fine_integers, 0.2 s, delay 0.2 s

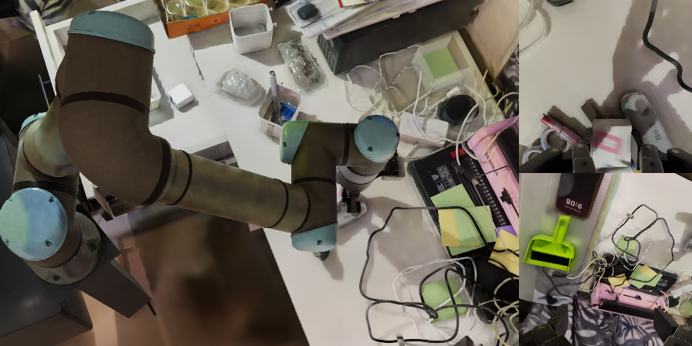R 378 -368 433, 47 1 -88, 0 100 1, 88. L 513 15 31, -5 2 -100, -64 -77 2, 41. Camera 115 -175 1371, 21 24 -95, 76 -65 0
37828,-36803,43305,39,26505,195,8759,51269,1546,3113,-29547,10619,857,4056

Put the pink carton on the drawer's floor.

37828,-36804,43305,39,26505,195,8760,47171,7283,7480,-28402,13522,717,0
